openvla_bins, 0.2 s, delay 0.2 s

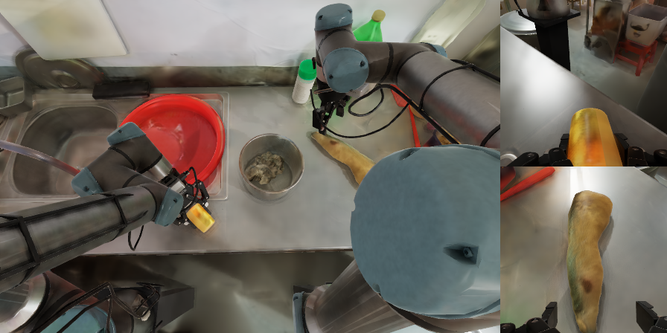R 245 -127 754, 23 59 77, -68 67 -31, 84. L -145 151 729, 49 74 46, -70 65 -30, 52. Camera 938, 2 -39 -92

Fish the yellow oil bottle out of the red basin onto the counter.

128 128 128 128 128 128 246 128 126 121 137 119 132 35
